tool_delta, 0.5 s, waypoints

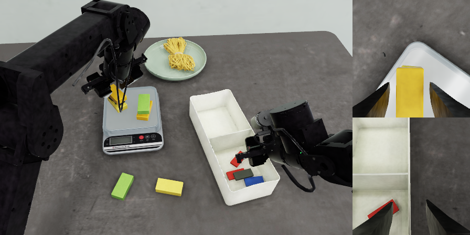R 188 549 394, -19 74 65, 96 0 27, 37. L -155 520 540, -25 94 25, 75 2 66, 45. Camera 609, 0 76 65, 100 0 0

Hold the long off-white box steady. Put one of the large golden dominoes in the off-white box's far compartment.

R500500500500500500463 L502500494500500500455
